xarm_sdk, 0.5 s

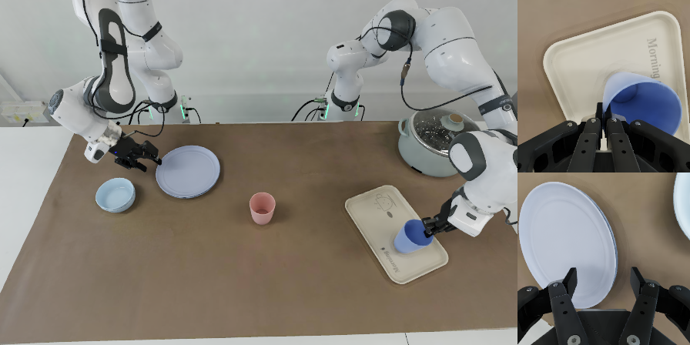R 416 -366 67, -3 47 -88, 6 -88 -47, 66. L 699 490 98, 0 -9 -100, 7 -99 9, 5. Camera 1024 -25 892, -57 3 -82, 3 100 1
right.set_servo_cartesian([416.2, -366.2, 67.3, -152.1, 0.1, 3.8])
right.set_gripper_position(641)
left.set_servo_cartesian([699.1, 489.8, 97.5, 175.0, 0.5, 3.9])
left.set_gripper_position(45)

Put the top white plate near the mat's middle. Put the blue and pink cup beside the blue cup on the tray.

right.set_servo_cartesian([417.0, -366.5, 65.7, -152.1, 0.2, 3.9])
right.set_gripper_position(644)
left.set_servo_cartesian([698.0, 491.7, 114.8, 175.0, 0.5, 3.9])
left.set_gripper_position(272)
